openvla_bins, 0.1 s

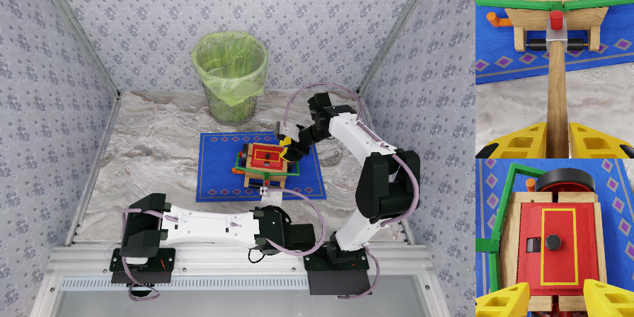R 157 -33 838, -61 33 72, 13 -86 50, 39. L 84 159 729, 7 -17 98, 99 11 -5, 14. Camera 853, -1 -50 -87

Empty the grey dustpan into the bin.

128 128 128 128 128 128 109 128 128 128 128 128 128 0
